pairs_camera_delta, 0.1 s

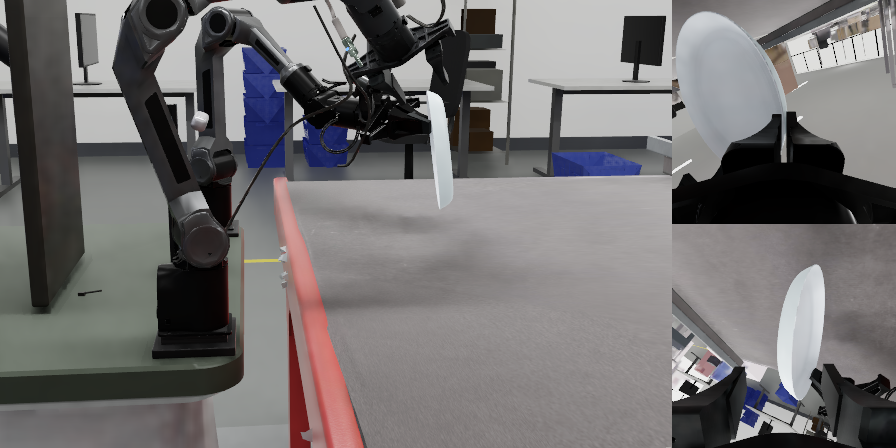R 130 -202 1222, 50 53 69, -87 34 36, 63. L 161 -168 1404, 79 20 -57, 59 -49 64, 5. Camera 376, 0 -97 -24

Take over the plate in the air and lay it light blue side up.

R: position x=+30 y=+31 z=+36 rotation rx=+0.2 ry=-0.5 rz=+2.3 grip=-1 | L: position x=+0 y=+1 z=+0 rotation rx=-0.2 ry=-0.2 rz=+0.2 grip=-5
